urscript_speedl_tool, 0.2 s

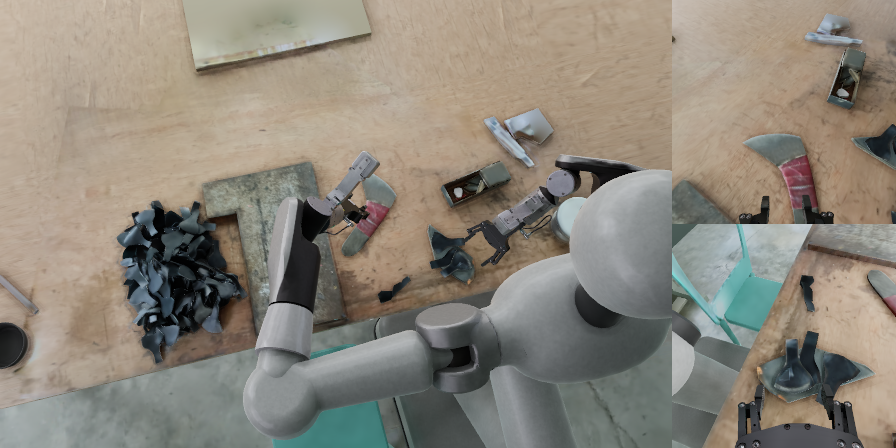R 347 1309 335, -63 65 -43, -56 1 83, 65. L 48 1239 430, 40 81 44, 74 0 -67, 38. Camera 1379, 0 96 29, 100 0 0

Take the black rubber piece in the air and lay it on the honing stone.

speedl(in_tool([0.037, 0.004, -0.120, 0.00, 0.00, 0.00]), a=5) # right
rq_move(18) # right
speedl(in_tool([0.000, 0.000, 0.000, 0.00, 0.00, 0.00]), a=5) # left
rq_move(114) # left
